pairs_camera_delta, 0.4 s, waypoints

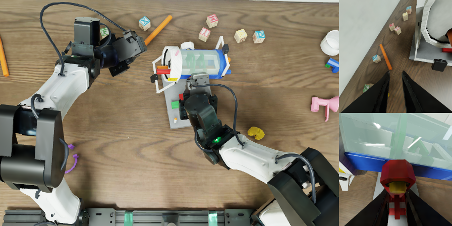R 65 -72 823, -14 -66 73, 99 -14 7, 27. L -103 -180 826, 57 -30 76, 39 92 7, 26. Camera 856, 4 -31 -95

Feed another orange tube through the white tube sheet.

R: position x=+0 y=+0 z=+0 rotation rx=+0.0 ry=-0.1 rz=+0.1 grip=-27 | L: position x=-12 y=-35 z=+84 rotation rx=-14.6 ry=+4.2 rz=-29.2 grip=+1
